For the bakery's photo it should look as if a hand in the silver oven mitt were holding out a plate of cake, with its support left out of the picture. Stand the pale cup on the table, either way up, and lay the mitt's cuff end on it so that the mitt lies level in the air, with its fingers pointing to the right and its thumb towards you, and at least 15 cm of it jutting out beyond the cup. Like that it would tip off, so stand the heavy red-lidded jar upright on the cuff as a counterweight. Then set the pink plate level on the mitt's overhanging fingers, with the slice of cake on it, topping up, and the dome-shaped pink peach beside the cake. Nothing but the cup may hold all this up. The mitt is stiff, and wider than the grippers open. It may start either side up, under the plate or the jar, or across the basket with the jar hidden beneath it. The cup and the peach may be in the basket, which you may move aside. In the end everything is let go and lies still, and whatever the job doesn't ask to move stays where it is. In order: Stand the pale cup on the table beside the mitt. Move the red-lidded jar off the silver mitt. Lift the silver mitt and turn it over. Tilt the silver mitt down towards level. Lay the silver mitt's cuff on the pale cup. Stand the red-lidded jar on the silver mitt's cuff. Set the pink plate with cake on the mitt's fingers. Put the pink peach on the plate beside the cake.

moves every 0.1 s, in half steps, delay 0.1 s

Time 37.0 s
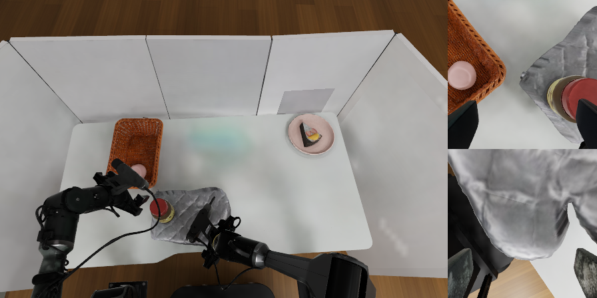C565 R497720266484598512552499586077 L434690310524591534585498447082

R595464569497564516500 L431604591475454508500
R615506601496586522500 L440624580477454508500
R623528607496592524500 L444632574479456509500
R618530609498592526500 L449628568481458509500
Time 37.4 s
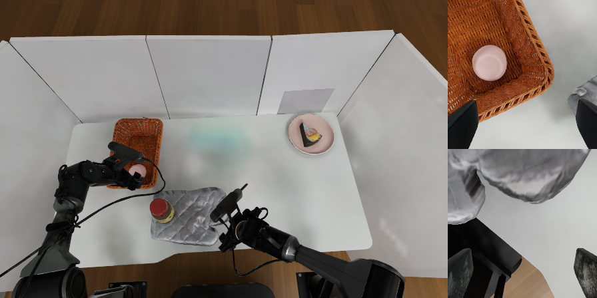C565 R512716277483597516577503564077 L423706323513595529595497468082

R614528611500592528500 L453624567481460509500
R614526613500594528460 L466600552485468507500
R616526613502594528460 L475578538487476507500
R618526613502592528467 L491544519492486503500
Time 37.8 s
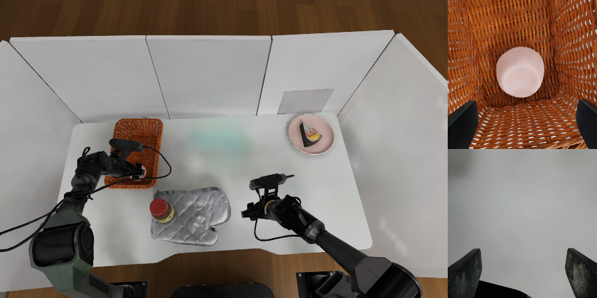C565 R530720297482595526598515516053 L415725334503597522599500489082

R622530613500592526486 L500520506494494504500
R624532613500592526495 L504508496
R622530615500594526500 L506504494
R622524621504594526500 L507506492
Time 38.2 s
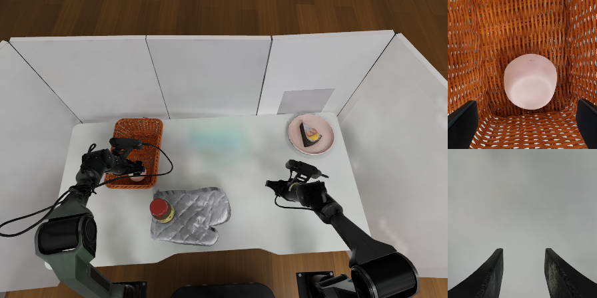C565 R550724315485593533590526466030 L413729336500598521600501494082

R623522623504594526500 L509506493
R627522624504594524500 L507506492
R630522622504594524500 L505504492
R626522617504592524500 L503504492
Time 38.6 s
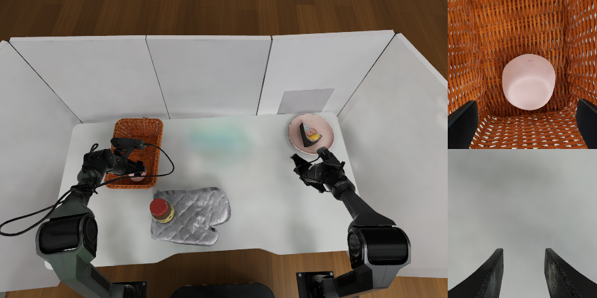C565 R571728336493592539557536426030 L414729336500598521600502494082

R626522613504590524500 L500502494
R604520590503572518500
R581518566501556514500
R546512535499532508500
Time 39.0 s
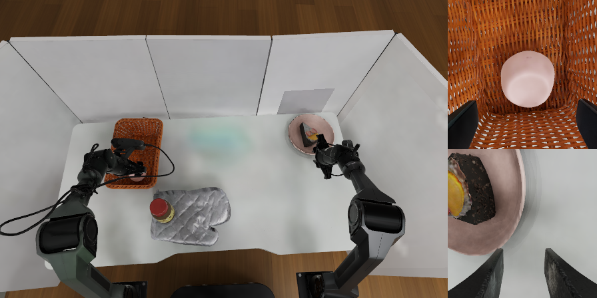C565 R592731356502591542508542410030 L414729335500598519600501494082

R521508516498516504500
R508506505498506502500
R506504502
R504504504
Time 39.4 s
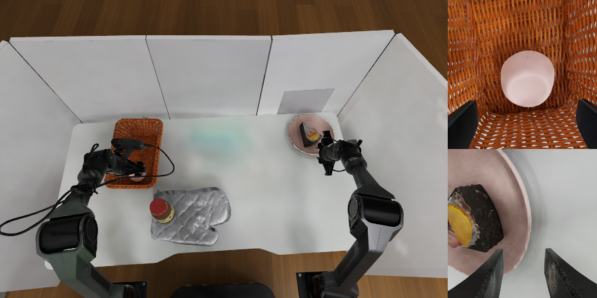C565 R594732358503591541502541409030 L414729335500598519600501494082

R504504504
R504504502
R504502500
hold
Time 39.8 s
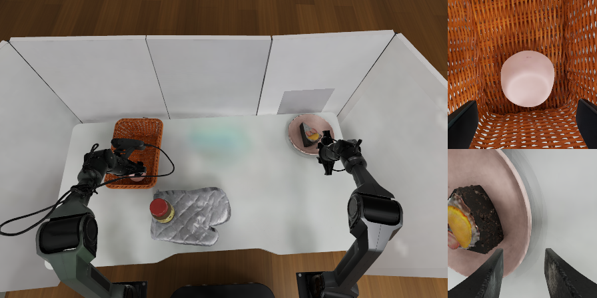C565 R594732359503591541501541409030 L414729335500598519600501494082

hold
hold
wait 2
R502524506
R503548510
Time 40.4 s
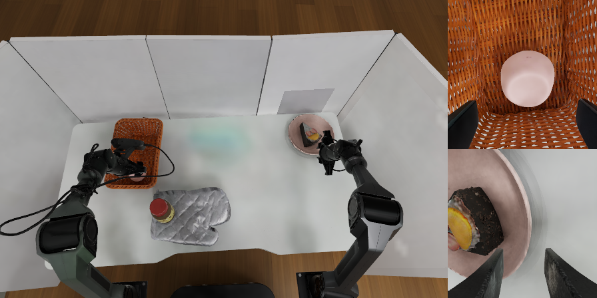C565 R595733359503591541501541409030 L414729335500598519600501494082

R505562518
R504564526
R502548528
R500536528
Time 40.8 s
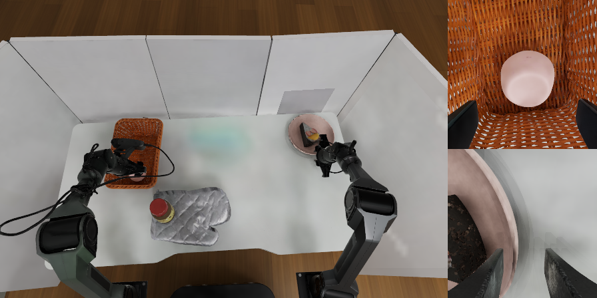C565 R595743360503592539502538408030 L414729335500598519600501494082

R498516522
R497504516
R497496512
R495496510
